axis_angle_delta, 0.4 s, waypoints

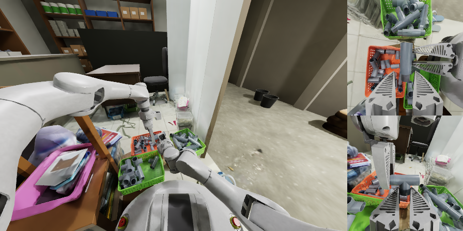R 573 115 186, 81 28 -51, 41 -89 17, 35. L 581 183 204, -6 -8 -100, -91 -40 8, 65. Base. Camera 40 23 759, 84 0 -55, 0 -100 0

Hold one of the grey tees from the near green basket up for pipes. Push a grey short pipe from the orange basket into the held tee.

right position: 0.0 0.0 0.0; rotation: -0.71 -0.12 -0.69 0.1; gripper: 0.0
left position: 0.2 1.6 3.7; rotation: 0.61 -0.23 -0.76 4.0; gripper: 6.6
base: 0.0 0.0 0.0
